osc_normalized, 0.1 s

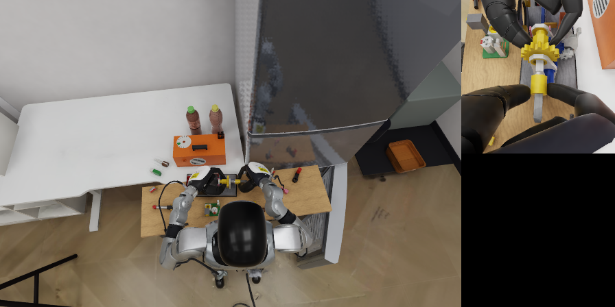R 289 -18 82, -4 69 -72, 100 0 -6, 19, tips -19 105 186, -18 137 194, -18 101 111, -38 101 107, -57 105 101. L 292 49 81, 2 -87 -50, 100 -1 6, 21, tips 10 102 189, 12 139 193, 12 102 112, 31 108 109, 50 113 101. Camera -112 24 1120, 46 -1 -89, -3 -100 -1

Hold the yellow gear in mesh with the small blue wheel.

[-0.004, 0.001, 0.003, -0.002, -0.012, 0.002, 1.00, 0.000, 0.000, 0.000, 0.000, 0.000, 0.000, 0.000, 0.000, 0.000, 0.000, 0.000, 0.000, 0.000, 0.000, 0.000, -0.009, -0.008, -0.001, -0.002, 0.003, -0.010, 1.00, 0.000, 0.000, 0.000, 0.000, 0.000, 0.000, 0.000, 0.000, 0.000, 0.000, 0.000, 0.000, 0.000, 0.000, 0.000]
